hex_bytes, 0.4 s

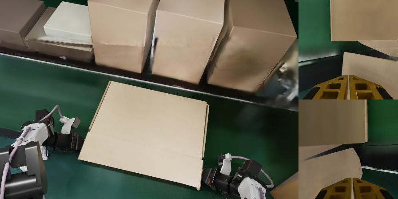R 296 895 292, -54 69 48, 72 68 -16, 0. L -185 899 401, 69 70 19, 72 -68 -15, 0. Camera 950, 8 81 58, 100 -9 0

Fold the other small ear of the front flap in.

7FE7FD803800800800FFF8057F6808800800800FFF
